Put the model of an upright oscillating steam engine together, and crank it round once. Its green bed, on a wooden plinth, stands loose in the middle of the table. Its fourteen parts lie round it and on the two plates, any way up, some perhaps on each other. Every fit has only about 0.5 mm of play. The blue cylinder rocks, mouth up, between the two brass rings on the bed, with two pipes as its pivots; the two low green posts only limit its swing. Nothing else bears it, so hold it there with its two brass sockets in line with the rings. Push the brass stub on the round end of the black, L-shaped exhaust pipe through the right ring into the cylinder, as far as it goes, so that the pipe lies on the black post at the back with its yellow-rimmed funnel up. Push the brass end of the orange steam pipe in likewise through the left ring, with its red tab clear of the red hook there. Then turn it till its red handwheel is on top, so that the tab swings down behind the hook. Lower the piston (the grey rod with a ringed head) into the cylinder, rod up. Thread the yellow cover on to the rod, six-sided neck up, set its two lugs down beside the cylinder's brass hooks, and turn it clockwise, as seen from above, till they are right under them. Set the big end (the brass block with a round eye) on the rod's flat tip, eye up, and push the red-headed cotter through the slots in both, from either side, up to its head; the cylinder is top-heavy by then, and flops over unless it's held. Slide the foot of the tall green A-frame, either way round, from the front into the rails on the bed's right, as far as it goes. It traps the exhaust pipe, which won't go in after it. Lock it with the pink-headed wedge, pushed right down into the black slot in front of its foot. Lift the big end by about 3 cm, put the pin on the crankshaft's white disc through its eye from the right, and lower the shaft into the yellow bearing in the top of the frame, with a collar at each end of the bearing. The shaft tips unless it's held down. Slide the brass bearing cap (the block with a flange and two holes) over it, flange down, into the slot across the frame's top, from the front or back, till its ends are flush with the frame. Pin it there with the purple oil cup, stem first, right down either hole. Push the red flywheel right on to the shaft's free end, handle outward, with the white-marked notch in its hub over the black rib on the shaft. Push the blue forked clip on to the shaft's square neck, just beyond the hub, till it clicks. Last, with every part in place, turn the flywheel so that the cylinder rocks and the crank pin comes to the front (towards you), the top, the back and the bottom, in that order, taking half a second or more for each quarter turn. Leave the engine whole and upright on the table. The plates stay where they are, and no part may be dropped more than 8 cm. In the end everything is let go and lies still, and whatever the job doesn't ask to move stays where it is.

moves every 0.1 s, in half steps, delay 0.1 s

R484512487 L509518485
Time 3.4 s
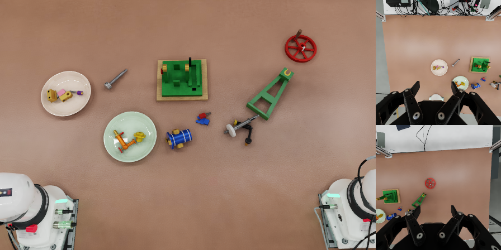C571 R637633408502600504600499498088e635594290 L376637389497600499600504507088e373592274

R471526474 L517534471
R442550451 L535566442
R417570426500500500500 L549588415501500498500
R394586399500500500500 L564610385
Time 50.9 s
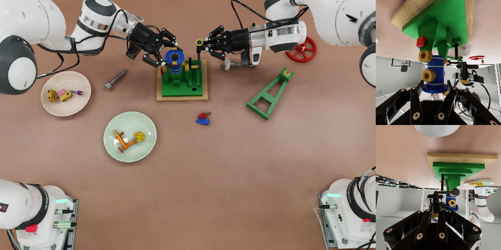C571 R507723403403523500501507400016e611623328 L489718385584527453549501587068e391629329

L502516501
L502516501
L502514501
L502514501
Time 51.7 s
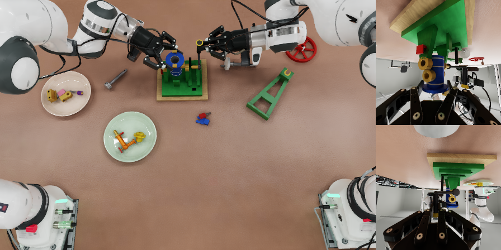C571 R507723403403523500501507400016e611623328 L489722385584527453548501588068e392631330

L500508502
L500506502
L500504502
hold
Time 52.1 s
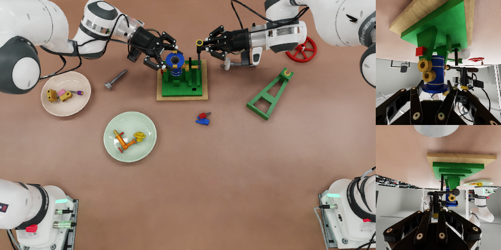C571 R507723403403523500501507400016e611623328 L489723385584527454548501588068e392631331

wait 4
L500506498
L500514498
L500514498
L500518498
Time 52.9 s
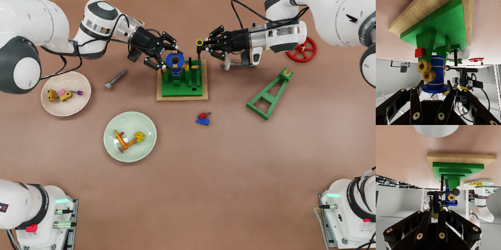C571 R507723403403523500501507400016e611623328 L489723386584527454548501588068e392632331

L500520498
L500520498
L500522498
L500522498500502500490
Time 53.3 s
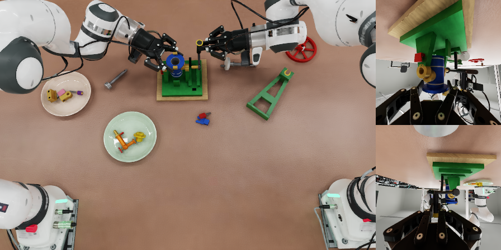C571 R507723403403523500501507400016e611623328 L489726386584527454548501588068e392633332

L500518498
L500512498
L500506498
L499502496
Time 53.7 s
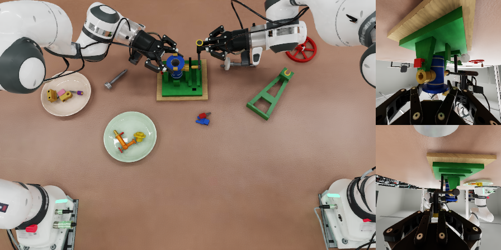C571 R507723403403523500501507400016e611623328 L489728386584527453548501588068e392635333

L501502496
L501502496
L501502496
L501502496
L501502496
L499502496
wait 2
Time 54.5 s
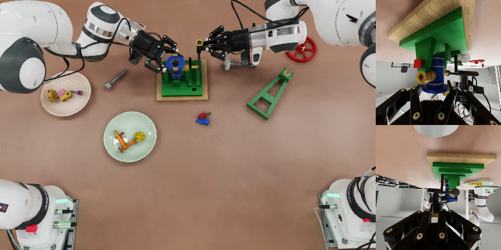C571 R507723403403523500501507400016e611623328 L489728386584527453549500587068e392635333

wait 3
R498498499
R495498495
R492498494
R488496495
R488496495
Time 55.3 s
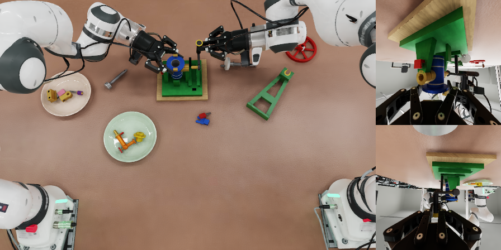C571 R506723402403523500502507400016e611623328 L489728385584527453549500587068e392635333

R491496498
R492496500
R492496502
R493496504
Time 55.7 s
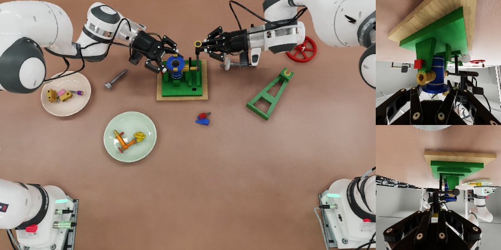C571 R505723401403523499503507400016e610623327 L489728385584527453549500587068e392635333

R491496504
R489496505
R484496504
R485498506
R487498507
R490498509
R492498510
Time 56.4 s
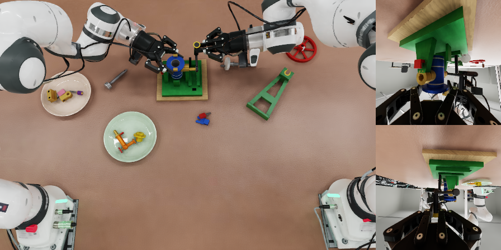C571 R504723400403523499503506400016e610623327 L489728385584527453549500587068e392635333

R492498510
R492498510
R492498508
R492498508
R491498506
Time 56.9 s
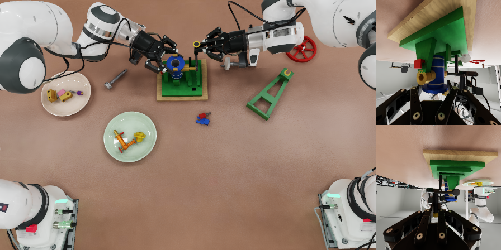C571 R504723401403524500502507400016e610623327 L489728385584527453549500587068e392635333

R493498504
R495498503
hold
hold
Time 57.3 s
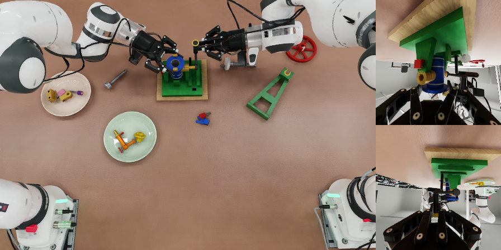C571 R503722402403524501501507400016e610623327 L489728385584527453549500587068e392635333

hold
hold
hold
hold
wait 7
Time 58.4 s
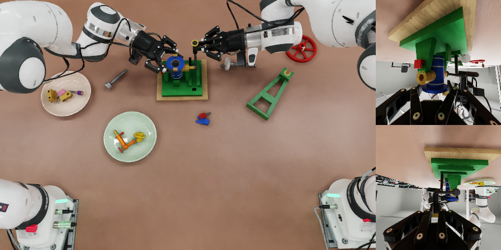C571 R503723402403523500501507400016e609623328 L489728385584527453549500587068e392635333

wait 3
R495500497500498502490
R489500499
R483500498501500504490
R477500498
R477500498
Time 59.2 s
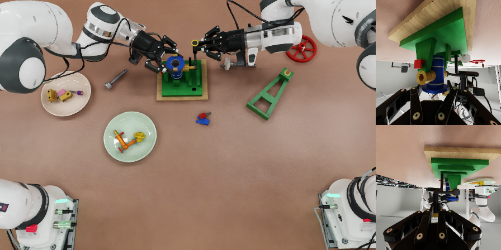C571 R503723402403522500501506400016e609624328 L489728385584527453549500587068e392635333

R472498497501502504490
R470498495
R474498496
R474498496
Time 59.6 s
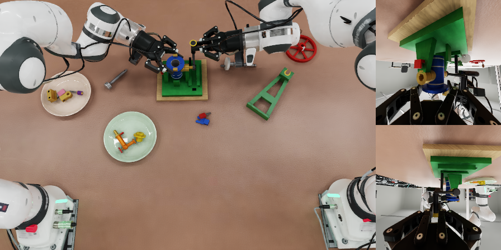C571 R501723402402521500501506400017e609625328 L489728385584527453549501587068e392635333

R474498496
R476498496
R479498497
R481498497
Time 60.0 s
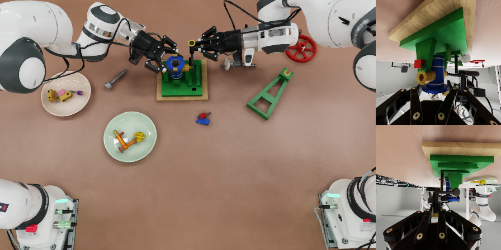C571 R500723402402521500501506400017e608625329 L489728385584527453549501587068e392635333

R481498497
R483498496
R483498496
R483498496
R486498495
R491500496
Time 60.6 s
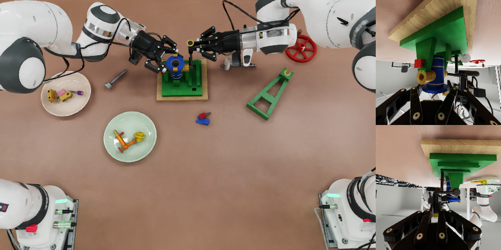C571 R498723402402521501500506400017e608625329 L489728385584527453549501587068e392635333

R495500497
hold
hold
R500500498500500500514 L500502500500500502518
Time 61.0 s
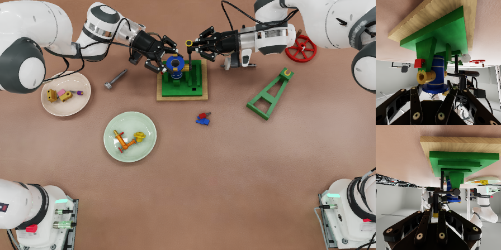C571 R497723402402521501500507400017e607625328 L489728385584527453549501587068e392635333

R500500498500500500514 L500502500500500502518
R500500498500500500514 L500502500500500502518
R504502501500500500506 L500502500500500502514
R513506509 L500506498
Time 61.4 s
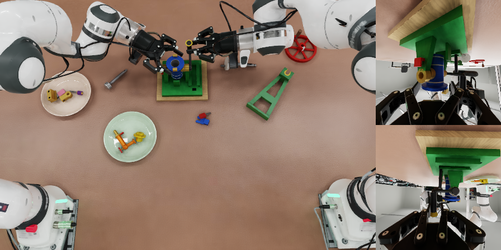C571 R496722401402520500501506400031e607625328 L489727386584527453549501587085e392635333

R515508509 L499510496
R515508509 L499512496
R515506509 L499510496
R510504506 L500510498
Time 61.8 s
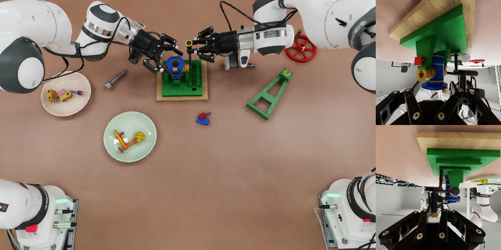C571 R496722401402520501500506400031e607625328 L489727385584527453549501587085e392635332

R507502502 L500506500
L500504500
hold
hold
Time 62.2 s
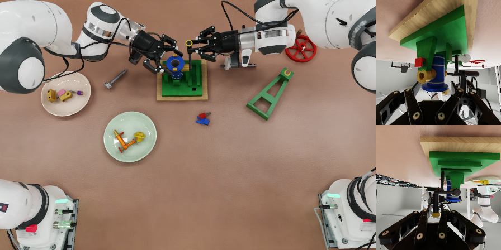C571 R497723402402521502500507400031e608625329 L489728385584528453549501587085e392635333

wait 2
R516496496 L486498510
R530494497 L470492520
R563484494 L436482533502502500500
R592476489 L407468542502504500500
R618442487498492500500 L370464506508512508500
R634406483498488500500 L344464469517518518500
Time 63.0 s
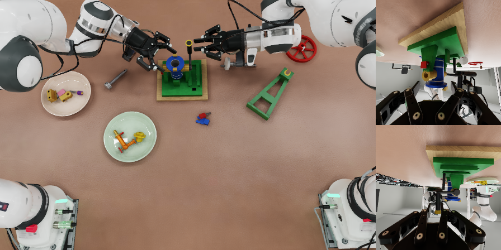C571 R505722404402519501500507400031e611624329 L480728389583531453550501587085e390633332

R624366483496480501500 L341468419526524529500
R609340481492476500500 L349470377531528531500
R581326479490472501500 L367478342534530535500
R561324480489470499500 L377490325536530536500
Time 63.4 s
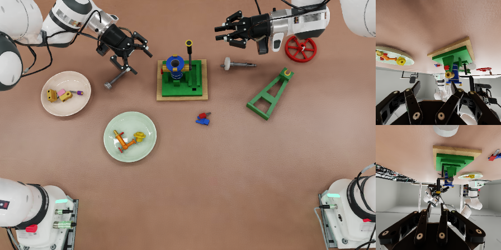C571 R523704405402516491510507401031e620616324 L456727382570548447560500580085e384622325

R541342483491472498500 L391506313538530538500
R529360493491474498500 L398516307538530536500
R520394499491478498500 L408532307537530534500
R517422502493482498500 L412546308535528532500
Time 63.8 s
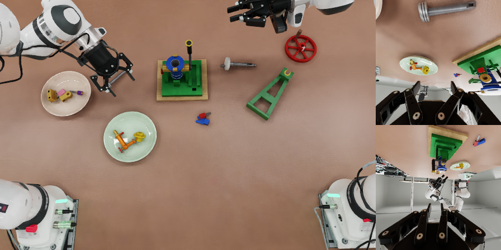C571 R530680403404514477524505403031e625609318 L440729358549570448572501569085e383604306

R511458501493488498500 L432560328530524528500
R507480502495494497500 L451570345526522522500
R502496501495496497500 L476566389518516514500
R500500500495496497500 L495558425510510506500
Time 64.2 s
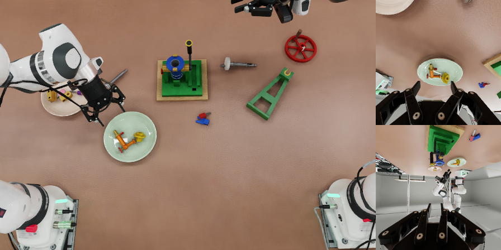C571 R531672403405513472529504404031e626609318 L431740334531584455579503561085e382596289

R500500500495496497500 L503534462504506501500
R500500502497498495500 L509514485
R501498504 L512504497
R501498504 L512500499
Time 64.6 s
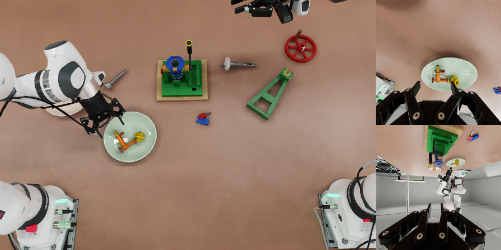C571 R531672402405513471530503404031e626609318 L429745327526586457581504558085e382595286

L512500497
L512500497
L512500497
L510502498
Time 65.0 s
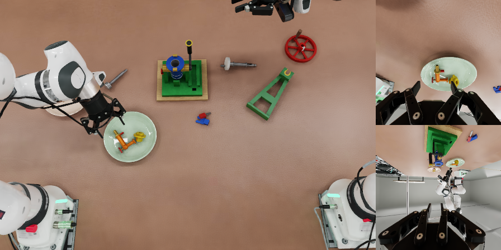C571 R532672403405514471530502405030e626609318 L430745327527586457582503558085e382595286

L504502499
hold
hold
hold
